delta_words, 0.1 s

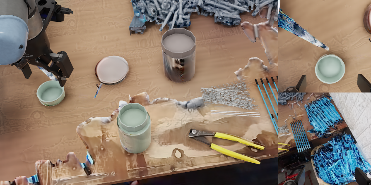R 433 314 142, 11 88 46, 97 0 -22, 88. L -255 677 529, 0 100 0, 95 0 -31, 88. Camera 743, -5 81 58, 100 6 0

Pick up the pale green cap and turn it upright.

L left 1 down 39 near 1 tipaway 0
